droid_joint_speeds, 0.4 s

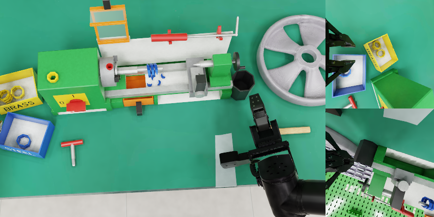R joints -55 -45 114 -101 4 61 -41, 532 -226 79, 98 12 -14, 9 33 94, 0. L joints -5 64 -8 -95 54 58 -12, 471 474 103, 52 -12 -85, -24 -97 -1, 32. Camera 139 38 1089, 35 -1 -94, -3 -100 0

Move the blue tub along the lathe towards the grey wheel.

[0.00, 0.00, 0.00, 0.00, 0.00, 0.00, 0.00, 1.00, -0.12, -0.12, -0.16, 0.15, -0.15, -0.08, -0.05, 0.78]
